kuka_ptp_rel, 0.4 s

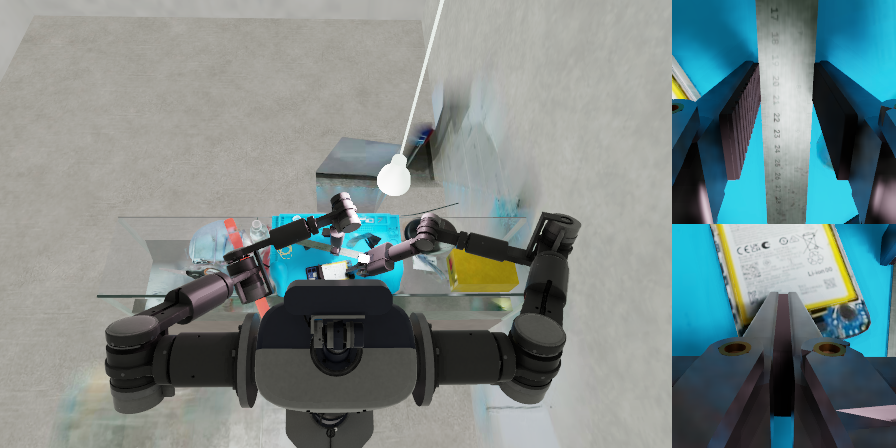R joints -34 59 6 -101 70 50 -19, 359 -65 32, 6 58 -81, 100 -9 0, 0. L joints -128 -113 157 -65 -28 100 -147, 445 -22 20, 0 0 -100, 97 -25 0, 27. Camera -130 18 1334, 46 -2 -89, -1 -100 2

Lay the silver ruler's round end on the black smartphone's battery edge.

L: PTP_REL {A1 -3.12, A2 -0.20, A3 1.97, A4 -1.43, A5 -3.23, A6 2.77, A7 0.39}
L: GRIP(13.8)
